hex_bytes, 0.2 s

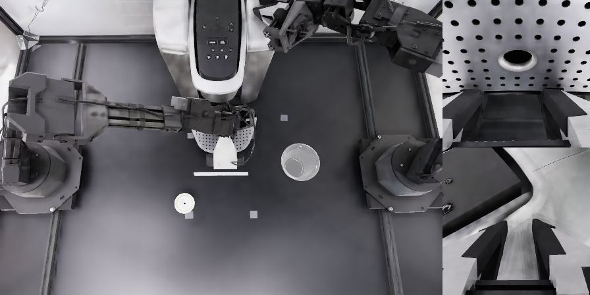R 75 461 409, -74 44 50, 55 -1 83, 21. L 2 755 315, 0 90 44, -100 1 -2, 40. Camera 785, -1 96 28, 100 1 0

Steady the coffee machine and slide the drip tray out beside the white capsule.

800800800800800800A277F8800801800800800583
